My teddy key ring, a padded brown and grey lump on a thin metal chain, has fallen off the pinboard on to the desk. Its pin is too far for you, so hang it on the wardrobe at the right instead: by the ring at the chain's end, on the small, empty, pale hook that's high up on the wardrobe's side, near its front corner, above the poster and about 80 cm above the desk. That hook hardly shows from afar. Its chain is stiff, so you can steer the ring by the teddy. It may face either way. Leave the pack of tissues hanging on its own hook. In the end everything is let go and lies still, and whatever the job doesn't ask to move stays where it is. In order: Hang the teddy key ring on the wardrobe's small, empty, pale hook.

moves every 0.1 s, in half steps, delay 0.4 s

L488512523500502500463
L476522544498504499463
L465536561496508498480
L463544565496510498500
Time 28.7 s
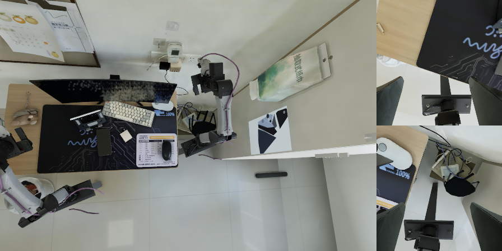C574 R576754356480587546592501538087 L371754276482586548593499537087

L462538567500512500500
L479522543503510499500
L479526543503510499500
L474530550504510500500
L468544560502512496500
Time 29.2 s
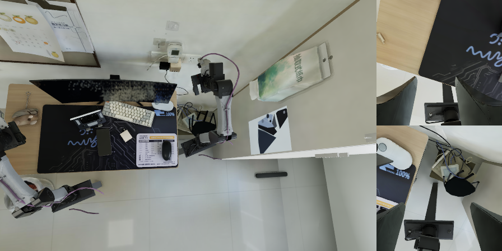C574 R576754356480587546592501538087 L364762286484588545594499535050

L477538542500510496500
L475536544502510496500
L469528547506510501500
L462540558504510500500
L471530542503508497500
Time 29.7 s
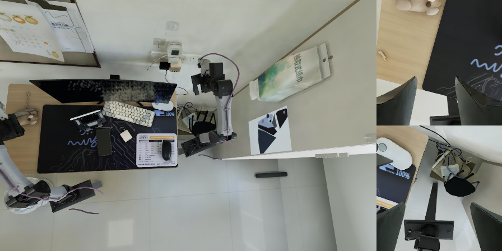C574 R576754356480587546592501538087 L359771296488589544595498530050

L471526546505508498500
L465518555512508503500
L458526567512510503500
L471522546508508501500
L470526548508510501500
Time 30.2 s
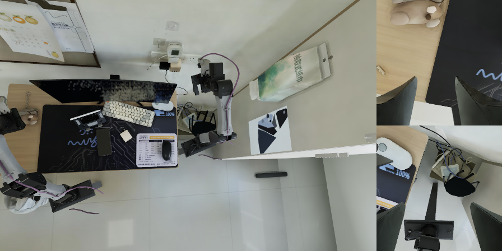C574 R576754356480587546592501538087 L354781304491590543597497526050

L468524554510510502500
L463534565510510502500
L472528549508508501500
L475528548508508501500
L474526556511508505500
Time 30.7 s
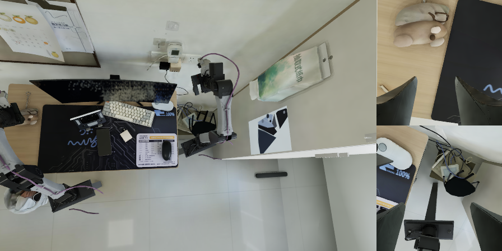C574 R576754356480587546592501538087 L348788314492588546598498521050

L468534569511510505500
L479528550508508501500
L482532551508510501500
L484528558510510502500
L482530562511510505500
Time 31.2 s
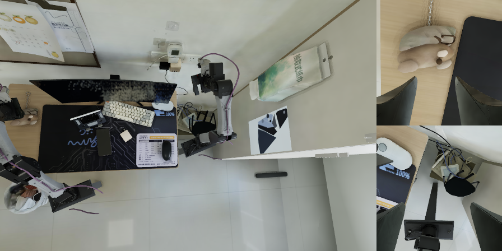C574 R576754356480587546592501538087 L342799323492587548598499518050

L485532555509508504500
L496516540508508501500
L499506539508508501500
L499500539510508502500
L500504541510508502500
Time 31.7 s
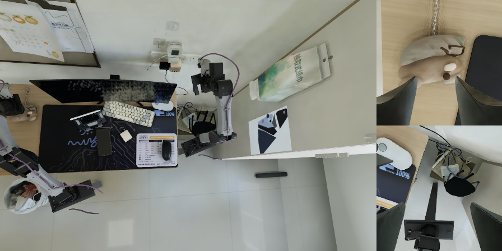C574 R576754356480587546592501538087 L338809331493587549599499516050

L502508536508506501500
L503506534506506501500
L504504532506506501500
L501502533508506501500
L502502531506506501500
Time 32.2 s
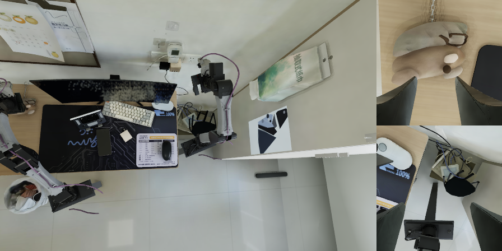C574 R576754356480587546592501538087 L336813334493586550599499514050

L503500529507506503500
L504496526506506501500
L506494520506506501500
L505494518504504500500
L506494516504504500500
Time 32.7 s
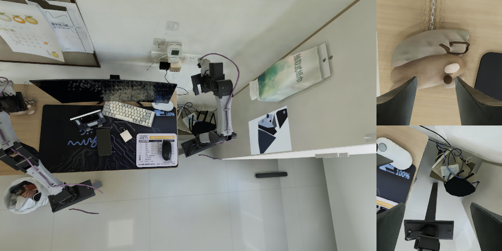C574 R576754356480587546592501538087 L336816337493586551599500514050

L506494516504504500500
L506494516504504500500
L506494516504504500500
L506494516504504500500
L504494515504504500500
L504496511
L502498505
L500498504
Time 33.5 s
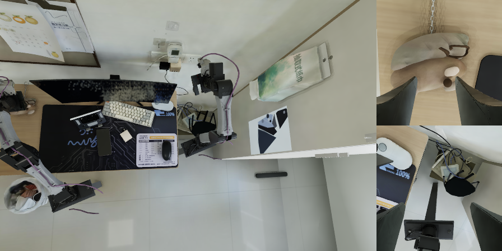C574 R576754356480587546592501538087 L336815338493585552599500513050

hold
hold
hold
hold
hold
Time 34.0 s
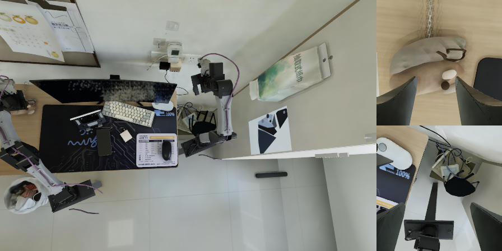C574 R576754356480587546592501538087 L336815339494585553599500512050

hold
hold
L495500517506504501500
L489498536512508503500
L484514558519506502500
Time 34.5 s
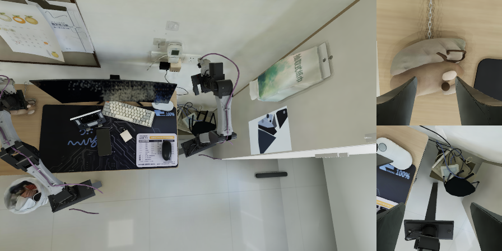C574 R576754356480587546592501538087 L336815340494584553599500512050

L481528570525504502500
L490530554520502500500
L497538542514500497500
L496536540514500497500
L498536536513498495500
L499536522507498494500
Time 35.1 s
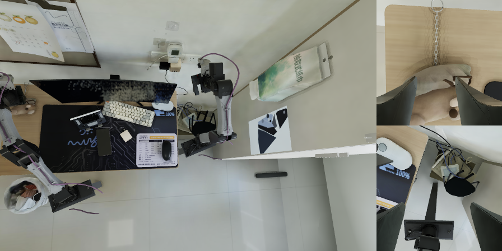C574 R576754356480587546592501538087 L332818351493577564600502508050

L501530518505496493500
L499520517506496496500
L499514517505498498500
L500512515505498498500
L499512513
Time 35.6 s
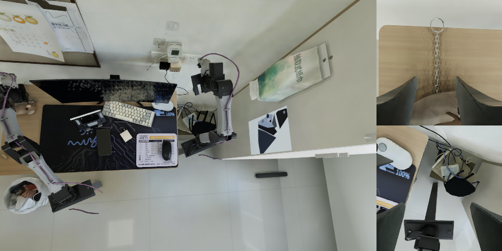C574 R576754356480587546592501538087 L332825357494572569600501507050

L500510511
L499510508
L498510510
L498508510
L499504508
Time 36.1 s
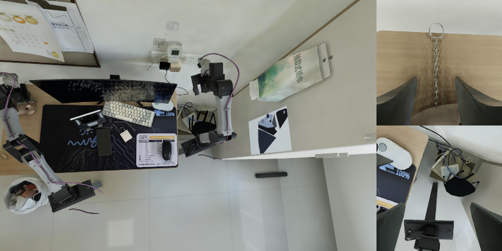C574 R576754356480587546592501538087 L331829360494570571600501507050

L500502504
hold
hold
hold
hold
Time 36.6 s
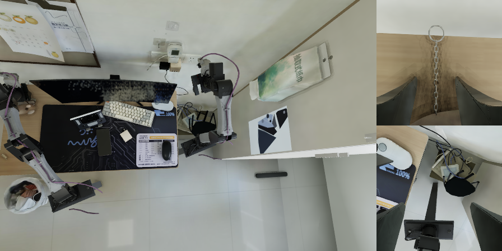C574 R576754356480587546592501538087 L331830361494570571600501507050

hold
L501504498
L501504498
L499506497
L501504487494500499479
L502504475490500498479
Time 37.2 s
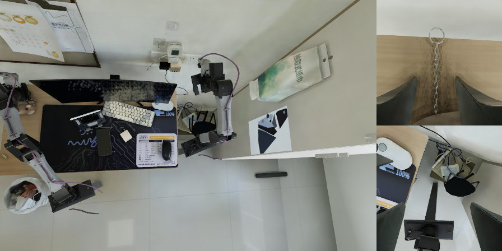C574 R576754356480587546592501538087 L331829361494569572600500508050

L502504455481500498488
L502504440474498500500
L501502418465498500500
L494502413462498501500
L491500426470498504500
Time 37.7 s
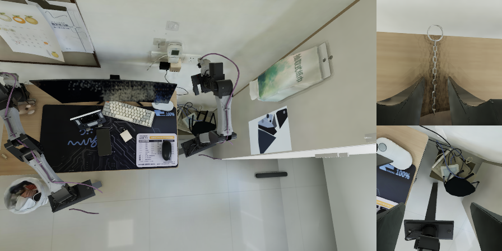C574 R576754356480587546592501538087 L332830360495570571600499508030

L486500437475498507500
L484500436475498507500
L483500434476496505500
L481498439480496506500
L481498444482496505500
